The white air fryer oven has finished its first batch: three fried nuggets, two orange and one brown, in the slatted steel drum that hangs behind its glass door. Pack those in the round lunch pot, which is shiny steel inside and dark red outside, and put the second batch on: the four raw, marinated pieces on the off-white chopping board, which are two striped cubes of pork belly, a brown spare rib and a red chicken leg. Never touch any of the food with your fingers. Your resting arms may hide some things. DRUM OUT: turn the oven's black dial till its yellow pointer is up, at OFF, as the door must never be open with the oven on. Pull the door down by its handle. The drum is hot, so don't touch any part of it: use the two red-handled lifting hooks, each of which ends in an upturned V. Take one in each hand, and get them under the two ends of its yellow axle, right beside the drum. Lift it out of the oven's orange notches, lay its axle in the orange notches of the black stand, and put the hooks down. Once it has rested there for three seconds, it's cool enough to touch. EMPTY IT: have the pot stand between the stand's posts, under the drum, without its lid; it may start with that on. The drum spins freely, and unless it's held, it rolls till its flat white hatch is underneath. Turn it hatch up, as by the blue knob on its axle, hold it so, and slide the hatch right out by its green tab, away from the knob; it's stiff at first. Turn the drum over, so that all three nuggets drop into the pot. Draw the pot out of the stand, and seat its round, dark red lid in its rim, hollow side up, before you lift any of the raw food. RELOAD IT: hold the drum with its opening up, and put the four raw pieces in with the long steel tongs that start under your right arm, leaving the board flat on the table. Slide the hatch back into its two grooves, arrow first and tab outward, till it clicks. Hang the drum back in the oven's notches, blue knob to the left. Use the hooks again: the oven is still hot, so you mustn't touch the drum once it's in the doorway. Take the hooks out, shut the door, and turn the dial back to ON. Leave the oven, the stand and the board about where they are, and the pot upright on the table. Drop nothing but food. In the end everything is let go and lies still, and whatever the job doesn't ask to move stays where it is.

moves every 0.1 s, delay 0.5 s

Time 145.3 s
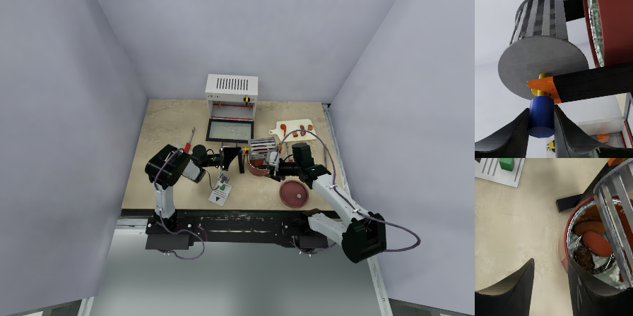C562 R535709347418552524519485597031 L510704372600499508499597526023

R493506512 L500502499470501498490
R494506511 L501501500473501499490
R496505509 L501501500465501498490
R497503507 L501501500456501497490
R498501506 L501501501447502496490
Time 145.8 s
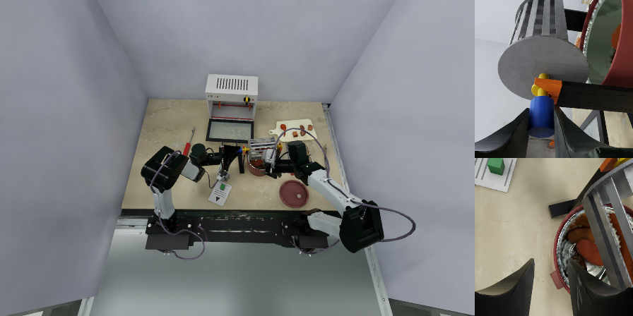C562 R532712351418551525519484597031 L510704372600498509503599486023

R498501505 L501501501443502495490
R498502504 L501501501440502495490
R498502504 L501501501439502495490
R498502504 L501501500438503496490
R498502504 L500501500438503496490
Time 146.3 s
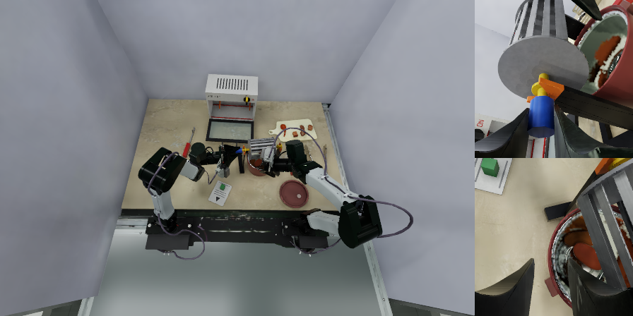C562 R531713353418551525520484597031 L510704372599498510507589455023

R498502504 L500501500438502496490
R499502504 L499502500438502495490
R500502503 L499502500438502495490
R500502502 L500502500439502495490
L500502500439503495490
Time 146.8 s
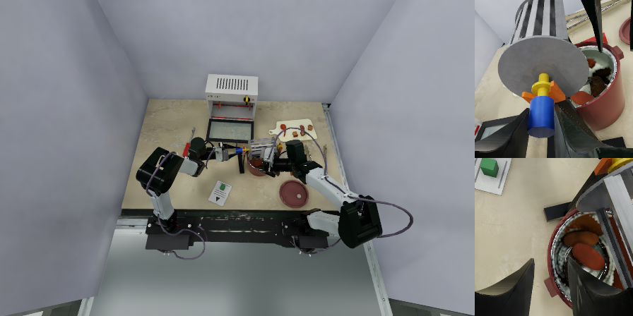C562 R531713353418551525520484597031 L511704372599497510510546412023

L500502500439503495490
L500502500438503495490
L500502500438503495490
L500502500439503495490
L500501500439503494490
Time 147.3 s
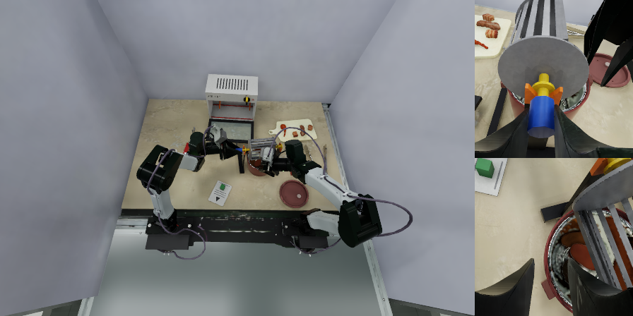C562 R531713354419551527521483596031 L511704371599498512511483402023

L500501499439503494490
L500501499439503495490
L500501499454503496490
L500501499469503498490
L501501500482503499490
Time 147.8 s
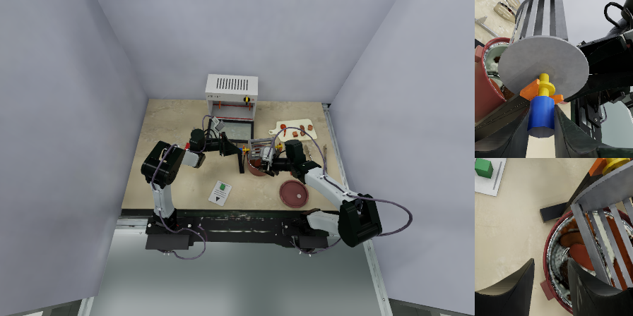C562 R531713355419551527522483596031 L511704371599499512507427432023

L501501500489503500490
L500501500492503501490
L500501500494503501490
L501501500495503501490
R498506499 L501501500495503501490
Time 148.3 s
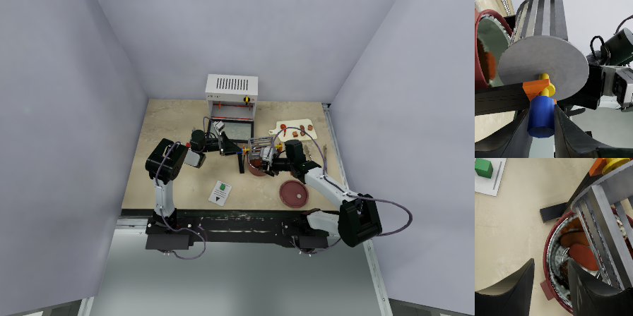C562 R531713355419551527522483596031 L511704371599499513502403478023

R496512499500499500500 L501501500495503501490
R494517499 L501501500495503501490
R495520498 L500501500495503501490
R498515498 L500501500496502501490
R498511499 L500501500497502500490
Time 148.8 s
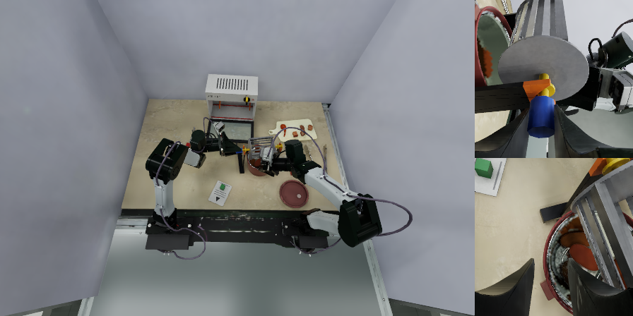C562 R531713355419551527521483596031 L511704371599499513502402481023

R499510500 L500501500497502500490
R499512499
R499514498
R499514498
R499513498
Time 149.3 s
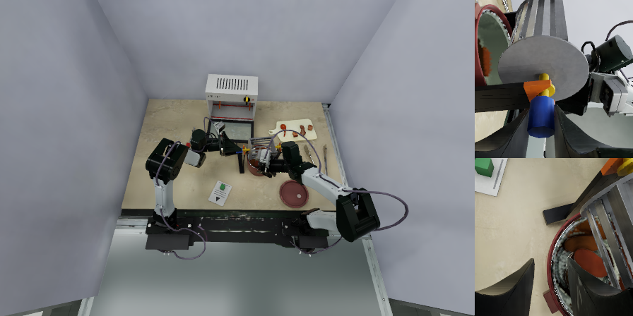C562 R528717355418551526520483596031 L511704371599500512502401484023

R500510497
R501507498
R502505497
R502506497
R503506496
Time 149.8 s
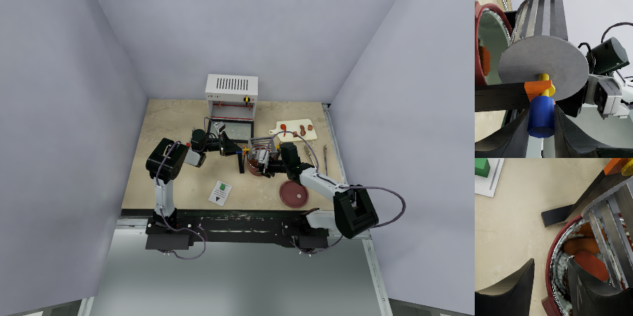C562 R527720355418551526520483596031 L511704371599500511502401485023

R503506496
R503507496
R503507496
R503507496
R503507495
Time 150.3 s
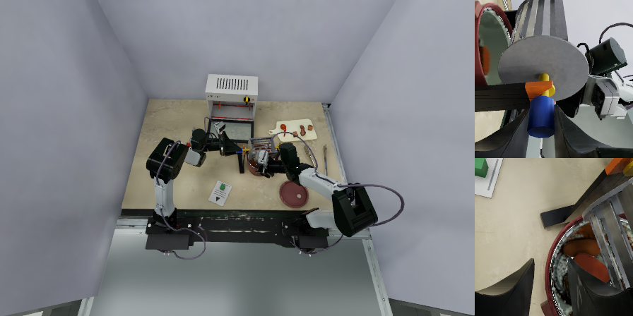C562 R527721356418551527521482596031 L511704371599500511502401486023

R503507496
R503506496
R502504498
R502504498
R502504498
R502503498
R502504498
R502503498
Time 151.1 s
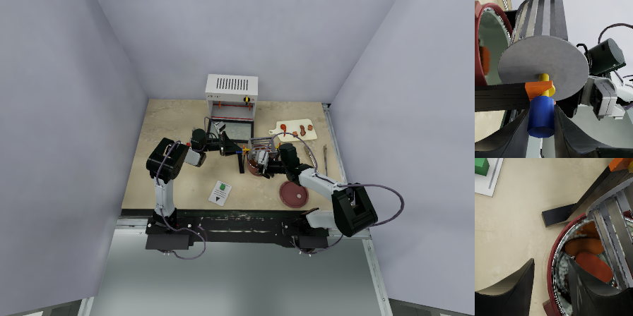C562 R527722355418551527520483596031 L511704371599500511502401486023

R502503498
R502503498
R502503498
R502503498
R501502498
R501501500
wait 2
R500500500500500500469
R500500500500500500469
R500500500500500500481
R500500499500499500490
R500500499500499500490
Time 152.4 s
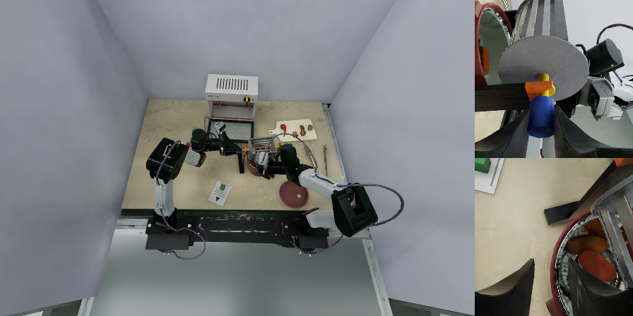C562 R527722355418551526520483596031 L511704371599500511502401486023

R500500499500499500490
R502499491
R503499483
R505499471
R505499462
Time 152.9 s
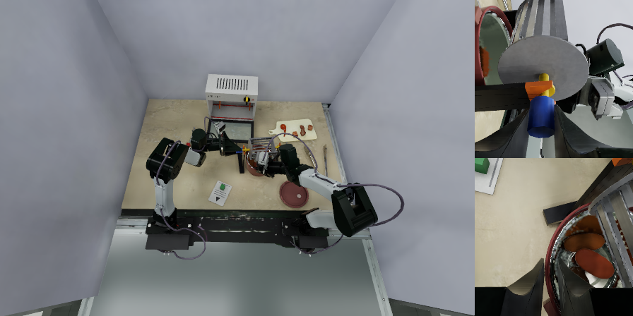C562 R527722355418551527521483596011 L511704371599500511502401486023

R503500457
R502500457
R501500460
R500500464
R501500478498503499490
R500500481499503499490
R499500484499503499490
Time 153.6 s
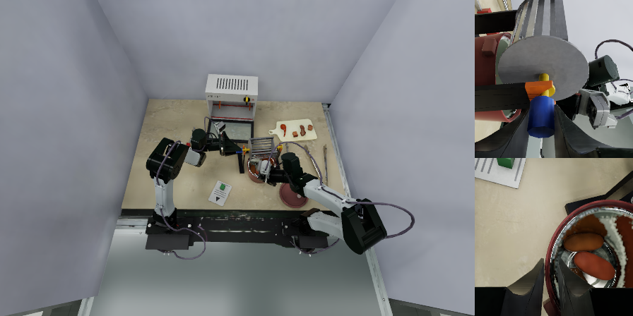C562 R529722343418551526520482596011 L511704371599500511502401486023

R498500482
R499500487
R500500491499503499490
R501500493500503499490
R500500491
